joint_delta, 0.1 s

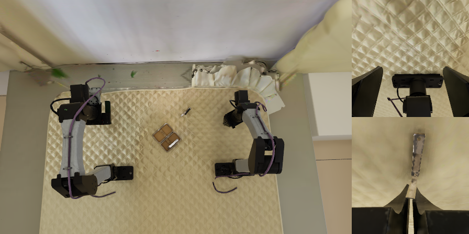R joints -2 93 50 -47 0 62, 241 -283 24, 0 1 -100, -90 -44 0, 3. L joints 4 83 78 -75 1 5, 242 329 185, 18 0 -98, -1 -100 0, 86. Camera 70 -11 1111, 19 -1 -98, -3 -100 0

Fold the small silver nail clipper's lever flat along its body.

R493519485528502490501 L500500500500500500501
